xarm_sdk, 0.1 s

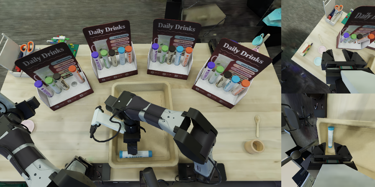R 94 41 73, -47 0 -88, 88 5 -47, 38. L 235 478 208, 59 37 -71, 53 -85 0, 50. Camera -13 3 844, 43 1 -90, 0 -100 -2
right.set_servo_cartesian([94.3, 40.7, 72.6, -151.9, -1.5, 92.4])
right.set_gripper_position(346)
left.set_servo_cartesian([235.2, 478.5, 208.4, -179.9, -44.6, 32.0])
left.set_gripper_position(453)

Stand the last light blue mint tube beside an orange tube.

right.set_servo_cartesian([88.1, 56.5, 47.9, -151.8, -2.1, 91.0])
right.set_gripper_position(358)
left.set_servo_cartesian([235.3, 478.6, 208.5, -179.8, -44.6, 32.0])
left.set_gripper_position(460)
